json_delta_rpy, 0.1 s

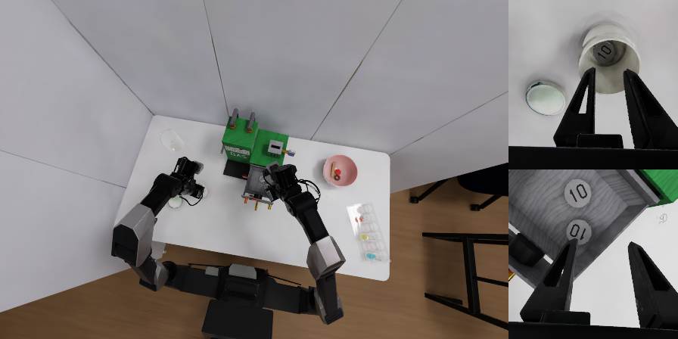R 410 -69 164, 37 27 -89, 59 -81 0, 42. L 357 250 91, 16 -4 -99, -23 -97 0, 27. Camera 235 -16 952, 27 4 -96, 16 -99 0

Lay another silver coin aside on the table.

{"right": {"position": {"x": -1.3, "y": 3.8, "z": 0.4}, "rotation": {"roll": 0.2, "pitch": 0.0, "yaw": 0.5}}, "left": {"position": {"x": 0.4, "y": -0.4, "z": 3.2}, "rotation": {"roll": 0.0, "pitch": -0.2, "yaw": 0.0}, "grip": 0.34}}
